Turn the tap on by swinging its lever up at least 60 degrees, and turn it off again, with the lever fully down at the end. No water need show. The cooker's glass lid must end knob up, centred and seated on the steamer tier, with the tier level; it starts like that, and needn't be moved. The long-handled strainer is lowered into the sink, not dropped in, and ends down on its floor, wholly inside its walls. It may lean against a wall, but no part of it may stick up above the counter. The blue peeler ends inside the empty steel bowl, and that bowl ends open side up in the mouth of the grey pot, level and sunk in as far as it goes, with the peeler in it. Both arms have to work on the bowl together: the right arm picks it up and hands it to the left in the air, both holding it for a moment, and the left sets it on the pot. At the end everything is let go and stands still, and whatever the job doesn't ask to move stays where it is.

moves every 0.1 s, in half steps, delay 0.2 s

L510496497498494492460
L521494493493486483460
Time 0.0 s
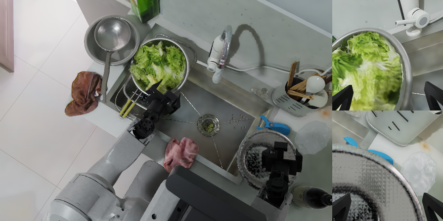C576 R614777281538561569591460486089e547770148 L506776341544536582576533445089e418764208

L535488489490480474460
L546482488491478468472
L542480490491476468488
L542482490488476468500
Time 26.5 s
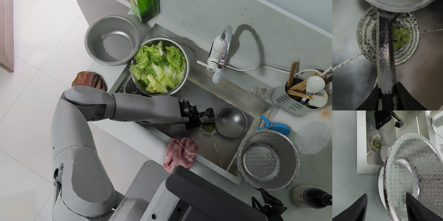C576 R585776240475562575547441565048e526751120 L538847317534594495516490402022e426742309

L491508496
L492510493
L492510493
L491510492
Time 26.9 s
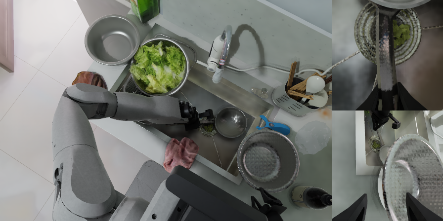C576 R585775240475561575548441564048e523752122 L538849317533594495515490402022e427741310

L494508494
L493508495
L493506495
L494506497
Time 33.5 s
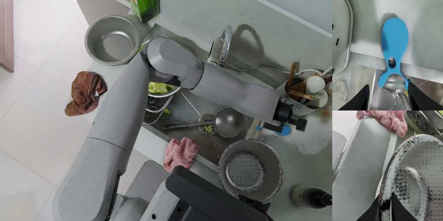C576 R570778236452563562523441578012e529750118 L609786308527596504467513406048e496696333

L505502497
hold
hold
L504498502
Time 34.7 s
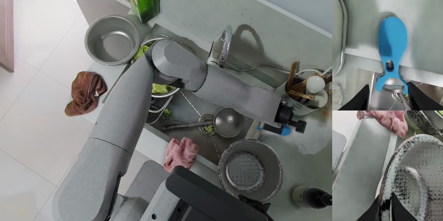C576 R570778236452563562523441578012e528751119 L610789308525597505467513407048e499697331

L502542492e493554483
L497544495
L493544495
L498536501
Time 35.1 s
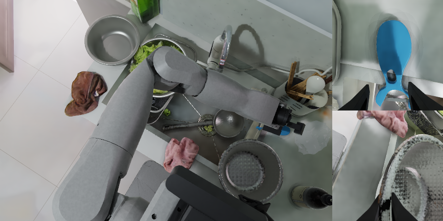C576 R570778236452563562523441578012e527751119 L612796307526596505464514408048e499704329

L503520498500500500460e495534487
L504506495498500501460e494528490
L497506495498498501465
L491510496499500503475
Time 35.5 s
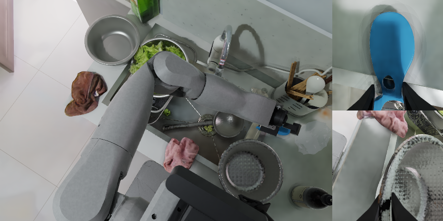C576 R570778236452563562523441578012e527751119 L612801308527596505464515408030e499708327

L495506499498500501475
L495506499498500501475
L495506499
L496504498
L496478498497500499490
L496452498497498495490
L501414502497496490490
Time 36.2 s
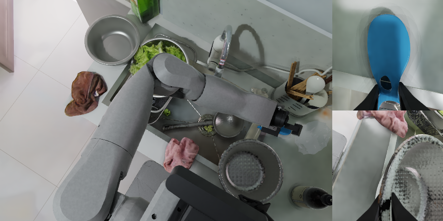C576 R570778236452563562523441578012e527751119 L612801307527596504464514408025e498709327

L509390511498496485490
L510376517500496484490
L512374521500494484490
L509378516499496487490
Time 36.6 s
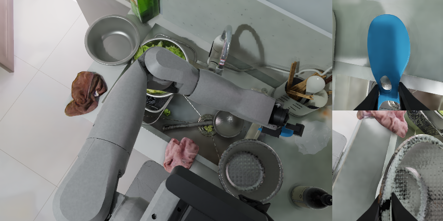C576 R570778236452563562523441578012e527751119 L610788304531595500466511406025e493705331

L508380514501496486490
L510394513501496486490
L507408512500498488490
L504448511503498494490
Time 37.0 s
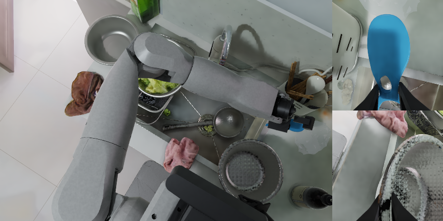C576 R570778236452563562523441578012e527751119 L611767305539592499470511405025e489694336

L503476510
L506488506
L505488504
L506488503
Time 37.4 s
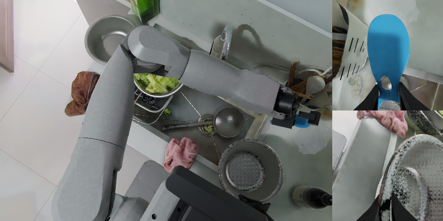C576 R570778236452563562523441578012e527751119 L611759306542591499472513405025e486690338

L504492502
L504494502
L503496501
L503496501
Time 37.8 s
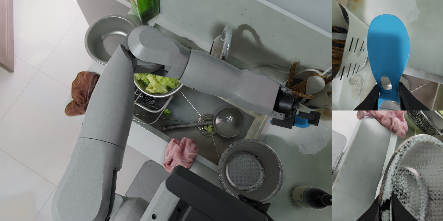C576 R570778236452563562523441578012e527751119 L611759306542591500472513405025e486690338

L501496502
hold
hold
hold
hold
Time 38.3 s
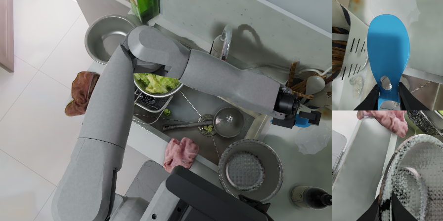C576 R570778236452563562523441578012e527751119 L612758307542591500472513405025e486690338

L485500478497500499490
L471502457495498499490
L457504441493500500490
L454508443494500501490e475506505
L453510442494498501490e477506504
L456506442496498500490
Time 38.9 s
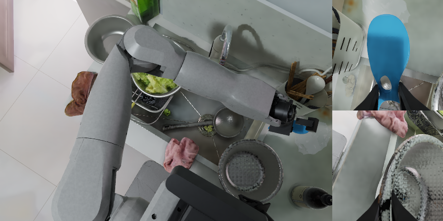C576 R570778236452563562523441578012e527751119 L607757299544590499473512405025e483690338

L458502443495498499490
L457506441493500500490
L455510441493500500490e483504503
L457506441493498500490e486498503
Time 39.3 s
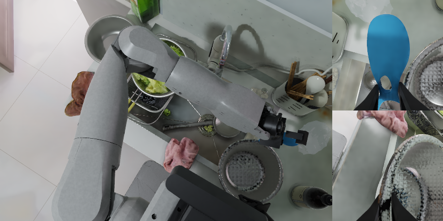C576 R570778236452563562523441578012e527751119 L598757288543590497474509404025e479692339

L455504441493498500490
L462496446495498496490
L459504445495498499490
L454514439492500502490
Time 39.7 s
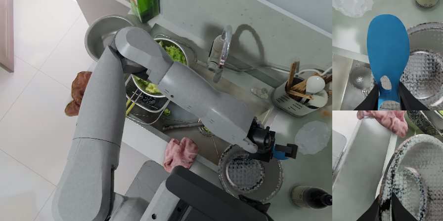C576 R570778236452563562523441578012e527751119 L590758276544590494475506403025e477694339

L458528443493500504490
L464540449496498505490
L474556462498498508490
L482568473499500510490
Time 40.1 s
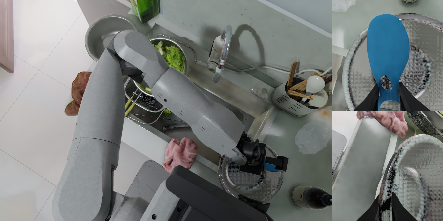C576 R570778236452563562523441578012e527751119 L582760266544590492476503403025e475698338

L493570483500500512490
L499572494501500511490
L502572496503500510490
L501570495502500508490e510548478
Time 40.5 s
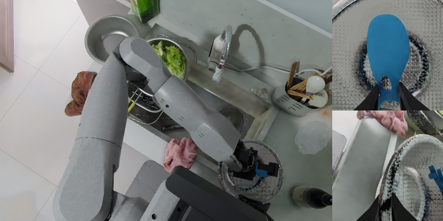C576 R570778236452563562523441578012e527751119 L578773262537593492477501403025e476705336

L500564493500500507490e501550478
L498558492
L497534495
L500514496
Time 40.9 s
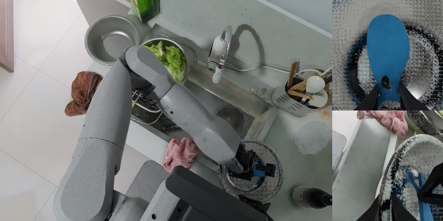C576 R570778236452563562523441578012e527751119 L579786262533594493478501403025e478711333

L502502499500500500516
L502502499500500500516
L502502499500500500515
L499502498
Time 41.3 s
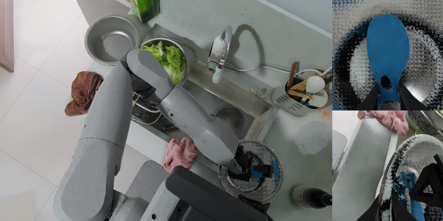C576 R570778236452563561523442578012e527751119 L578789261531595492477500403031e478714332

hold
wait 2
L498484504495492496506
L494466506491484492506
L489446509486476487500e434522501
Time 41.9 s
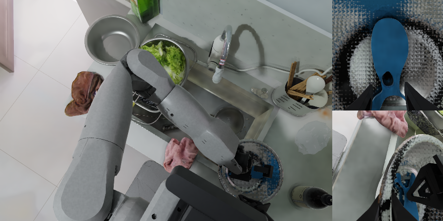C576 R570778236452563562523441578012e527751119 L579788261532594493478500403040e477714332

L477444513484472488500e423526498
L472446507480468489500
L472448507480470489500
L479442512480470486500
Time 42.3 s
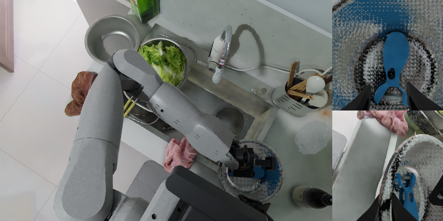C576 R570778236452563562523441578012e527751119 L578776264542590491494493400044e468716332

L478444515483468487500
L472460516481468488500
L469472513481470488500
L461492520481470488500e414526478
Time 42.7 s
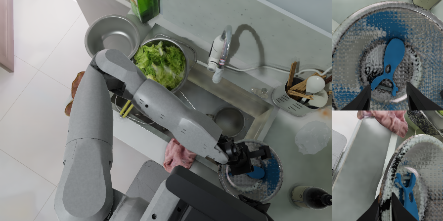C576 R570778236452563562523441578012e527751119 L575764266554584491514480403044e455718332

L458504524481470488500e408528472
L457516525480468489500
L455520526481468490500
L458516527481470488500
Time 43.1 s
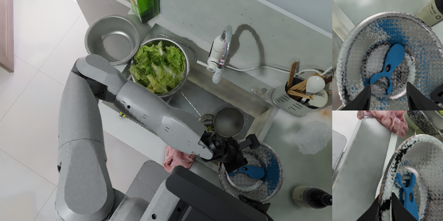C576 R570778236452563562523441578012e527751119 L569761270564576493531466411044e440721328

L458514527484472488500
L469512518490482494500
L476510514490484494500
L480506514491484492500
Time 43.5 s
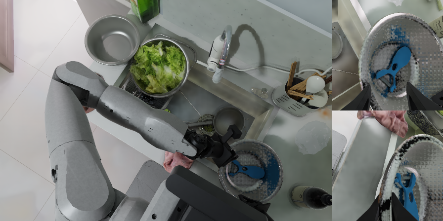C576 R570778236452563562523441578012e527751119 L562764275571570497544453423044e425723323

L480504514492484493500
L475512509492486498500
L487506505495492499500
L489502504495494496500
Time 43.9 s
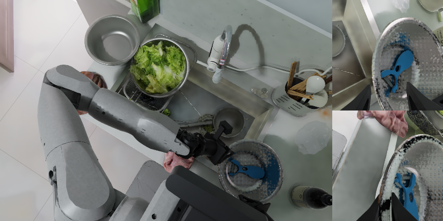C576 R570778236452563562523441578012e527751119 L558765278575566502549446432044e418724320

L490502506495492496500
L484506509494490497500
L484506509494490497500
L490504506496492498500
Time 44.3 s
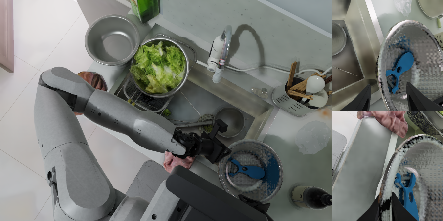C576 R570778236452563562523441578012e527751119 L557765279576565503551443435044e415724318

L494502501
hold
hold
hold
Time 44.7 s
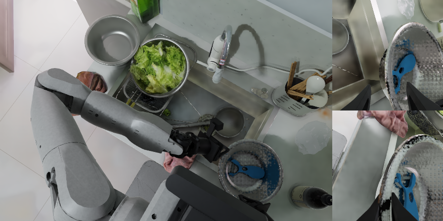C576 R570778236452563562523441578012e527751119 L555766280577564505553441439044e413724317

hold
L515514498500500500496
L531526498
L538532499502500499500
L534526495
L528522496503500501500
L517514497
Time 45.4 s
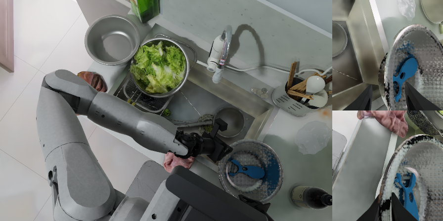C576 R570778236452563562523441578012e527751119 L560770280577563506553441438041e417727317

L514512497
L512512500
L513514502
L513512499
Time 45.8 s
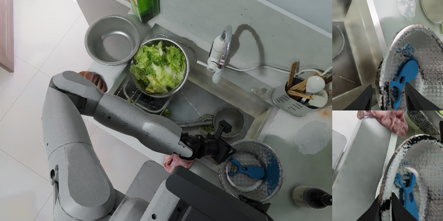C576 R570778236452563562523441578012e527751119 L564772280577563506553442438041e421730317

L512512498e509516492
L512512498502500499500e508516491
L510512497
L505506497500502500460
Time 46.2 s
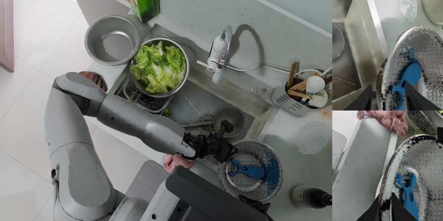C576 R570778236452563562523441578012e527751119 L566774280577563507553442438041e423731317

L502502499501502502460
L500502500501500502474
L499502498500500500486
L499502498500500500486
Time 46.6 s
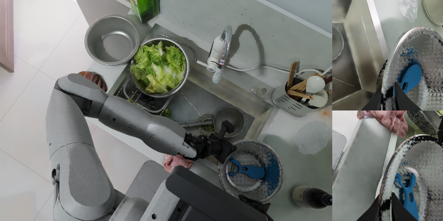C576 R570778236452563562523441578012e527751119 L567775280577563507553442438014e424732316

L502500499500500500486
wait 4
R500500500500500500526
R500500500500500500526
R499502498498500501522
R500506496 L501496502
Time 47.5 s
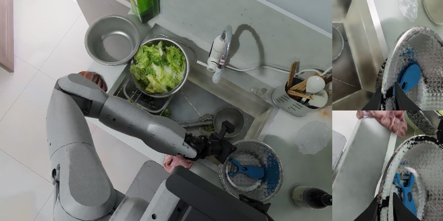C576 R570777237452562562524441577025e527751119 L567776280577564507553443437014e424733316

R500506496 L503494501
R501506497 L503494501
R501504497 L501496502
R514492488
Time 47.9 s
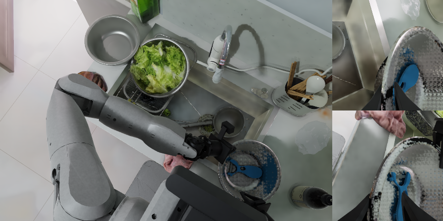C576 R570777237452562563524440577037e528751119 L567777280576564507553443437014e424733316

R527482478
R542472469
R546464464
R541466467 L476498518
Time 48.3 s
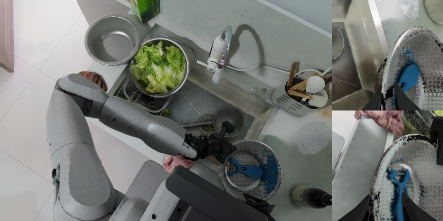C576 R573774235452561563525441576037e530750118 L567776280577563507553443437014e423732316

R534472471 L453492538
R518488483 L461494536
R504498491 L459498544500498504490
L458488543
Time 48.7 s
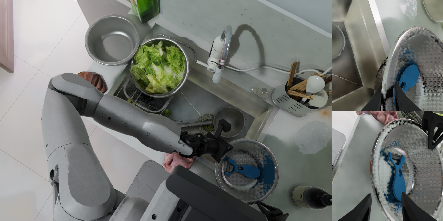C576 R581768229453561563524440576037e538748113 L562775283577563506552442437014e418729316

L453480550
Re492504507 L443488565501496502490e430456487
Re492504507 L441490559e432458481
L445488550
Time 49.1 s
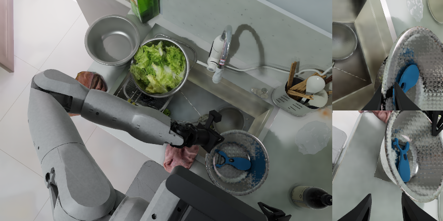C576 R582768228453562562524441577037e539747112 L554773291576564505552443437014e408722315

L439498542496498505490
L440494548
L446486551
L444486555
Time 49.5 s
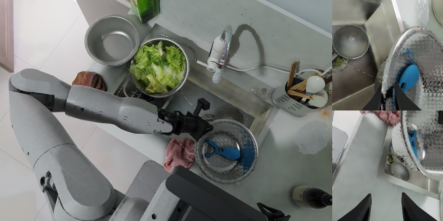C576 R582768228453562562524441577037e538747112 L543771300576565504553442438014e397713313

L444486555498498501490
L445486552
L443486558
L442484556
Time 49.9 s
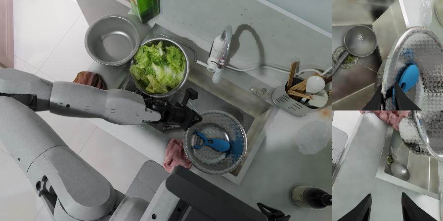C576 R582768228453562562524441577037e538747112 L533769308576565503553441439014e387704309

L444484555
L444484555499496503490
L441482554
L445482552
